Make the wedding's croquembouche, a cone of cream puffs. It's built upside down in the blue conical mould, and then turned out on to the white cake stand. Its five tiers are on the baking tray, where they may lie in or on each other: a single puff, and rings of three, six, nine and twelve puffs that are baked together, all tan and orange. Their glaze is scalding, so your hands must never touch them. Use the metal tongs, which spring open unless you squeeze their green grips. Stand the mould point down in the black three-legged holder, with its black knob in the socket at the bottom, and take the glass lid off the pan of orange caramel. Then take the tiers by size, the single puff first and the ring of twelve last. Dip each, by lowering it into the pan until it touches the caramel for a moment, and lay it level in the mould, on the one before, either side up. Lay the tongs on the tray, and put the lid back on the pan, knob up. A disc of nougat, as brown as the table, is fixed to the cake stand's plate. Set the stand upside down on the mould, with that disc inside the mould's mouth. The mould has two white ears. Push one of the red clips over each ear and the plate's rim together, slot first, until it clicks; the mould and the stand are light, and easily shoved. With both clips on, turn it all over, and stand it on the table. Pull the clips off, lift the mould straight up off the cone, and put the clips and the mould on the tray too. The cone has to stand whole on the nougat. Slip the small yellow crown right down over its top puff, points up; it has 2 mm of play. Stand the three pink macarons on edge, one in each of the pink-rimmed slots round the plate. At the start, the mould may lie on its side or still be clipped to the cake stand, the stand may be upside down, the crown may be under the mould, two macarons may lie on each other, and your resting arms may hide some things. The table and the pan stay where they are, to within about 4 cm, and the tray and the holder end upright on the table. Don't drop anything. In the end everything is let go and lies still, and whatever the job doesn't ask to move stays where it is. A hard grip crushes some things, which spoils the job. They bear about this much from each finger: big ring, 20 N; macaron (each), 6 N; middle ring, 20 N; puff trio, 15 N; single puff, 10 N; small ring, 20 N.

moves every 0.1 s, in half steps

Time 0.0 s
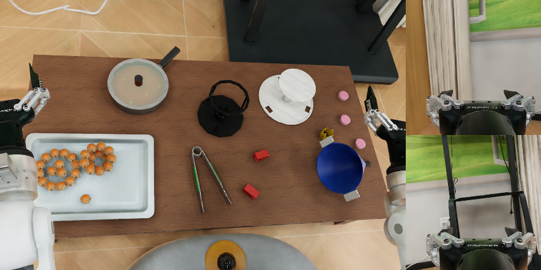C564 R631633352502495600599511498101e632642187 L436633342468503595595503532102e482643183

R497494514492500493494 L521520512492500497493
R494488528483500487494 L542538523484500495493
R490470533483498485500e563500549 L554536530482500493495
R490468531485498485493e568496551 L554534530484500493492e484504529
R486474529483496483494 L556534532484500493493e476502530
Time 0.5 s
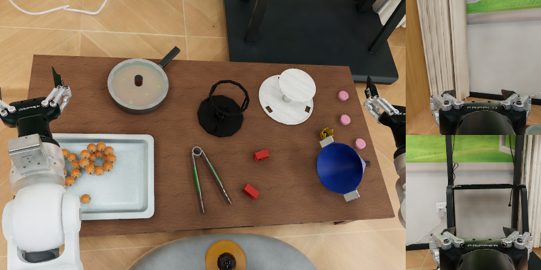C564 R630632358503512599600499497093e641642196 L445644347467519592594503533092e482645189

R488476527485496485500 L556538530482502493495
R491480519485498485494 L556538532482502493492
R493492510483498483494 L554540530482500493494
R491494507483498485500e547488544 L554538530484500493495e485504545
R496502502483498485493e555480540 L554538532484500493492e474500548
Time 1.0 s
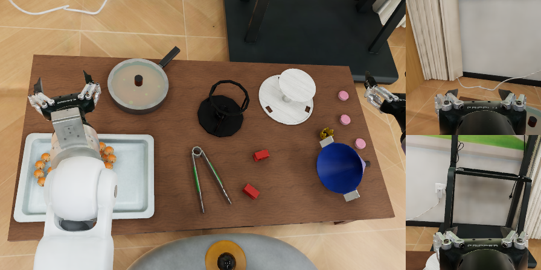C564 R629632361505528596599485499084e652640208 L458655354468536588594502533082e482647199

R492504497483496483494 L552540532482502495493
R494510494483498483500 L554540532482502493495
R495512490482496479493 L552540530482500493492e492502558
R493518485481496481494e611390570 L554540532482500493493e447486564
R495516488483496481500e587396569 L550538532482502495495
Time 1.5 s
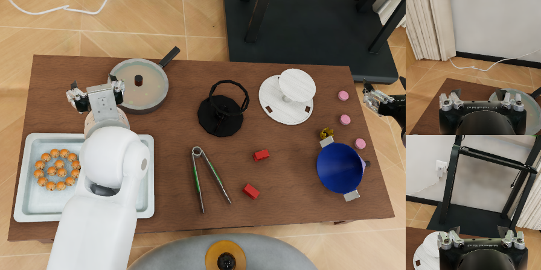C564 R629637359509544589596472503075e679619223 L471667361471553580594500533071e477647214

R497520486481496481494 L550540532482502497492
R497520484481496481494 L552542532482500495493
R497520482481496483500e540416563 L552540530482500495495e477480574
R497520480481496483493e531416564 L548538530482502495486e483480575
R501520482483498481494 L548538534482502497487
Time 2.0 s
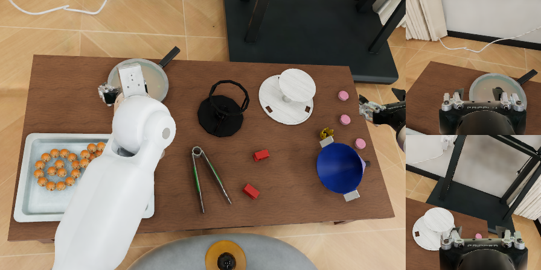C564 R629644353516557580591459511066e689599238 L484678368475567570594500533056e472643231

R499522482483498483500 L546540531482500497491
R497524480481498485493e508436561 L552542530482500495500
R503522480481498483494 L548542530482500495500e513478571
R505520484483498481500 L546540529482500493500e515476569
R504528478480498478493 L523520520490500497500
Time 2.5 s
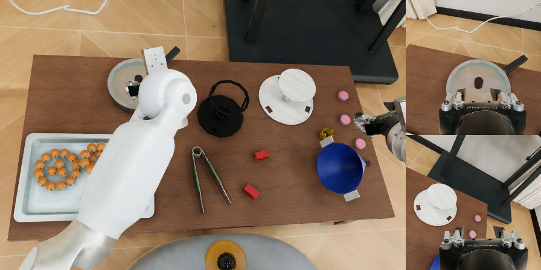C564 R629651347525568569584450520058e689585253 L497688374480578559594500533051e475638247

R502536474474496478494 L503504508
R500538472474496476491 Le471482514
R506534474474498474494 Le463476517
R500538472472496474490e451442591 L494496504
R504534476474496474493
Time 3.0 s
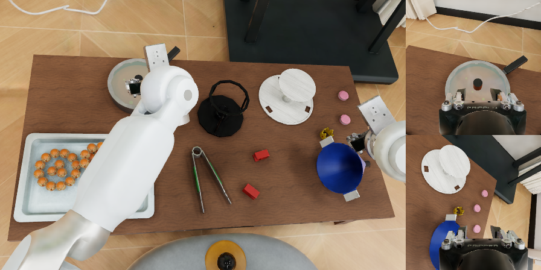C564 R630663337539578549572441537045e681571273 L497688375479578558594501533051e472636250

R503518490487498485500 L502504498e465474517
R501516492487498487488 Le454466521
R503524480483500485489e454470551 L490496501
R501522486485498485492
R502512494491498489500 L502504498e469472518
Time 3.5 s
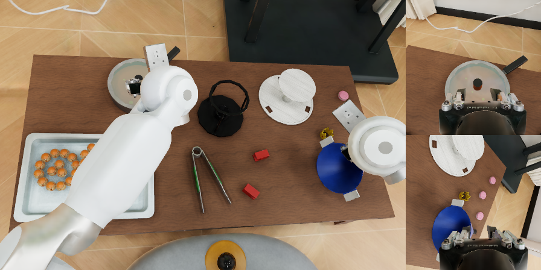C564 R630668333548579539564439546032e671565285 L497689375480579558594500533051e468633252

R502510496493498491500e466468532 L502504498e460464523
R503512492491500491500e459462535 L492498501
R502508494493500491500 L496502498
R502508496494498494500 L498502496
R503512492492498493500e462472527 Le473470518
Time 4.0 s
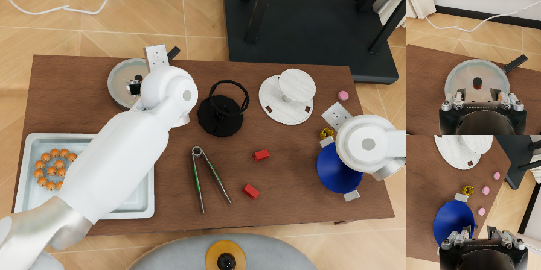C564 R630672330552579533561439551032e664560291 L497689375480579558594500533051e464629254

R503514490490500493500e452462533 Le470466522
R502504498495498492500 L496496504
hold
Re487492507 L502504498
Re492492505
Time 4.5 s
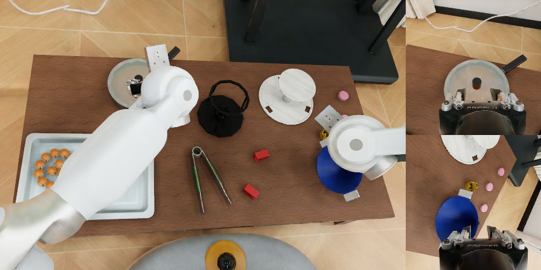C564 R630673329555578531558438553032e658556296 L497689375479579558594500533051e461626256

hold
hold
hold
hold
hold
R512516507 L495514512
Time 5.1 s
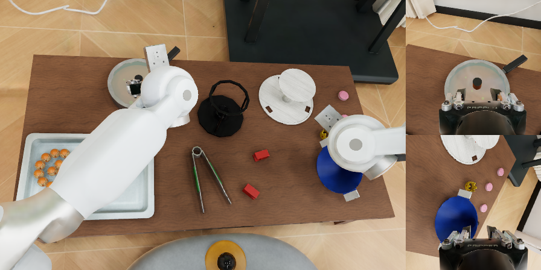C564 R631673330555578531558438553032e657555296 L497689375479579558594500533051e460625257

R519530511 L492528522
R525534508e483492511 L489532519
R520526503e473480514 L493524516
R517512511 L495518514e499486518
R513512509 L497514512e497484518
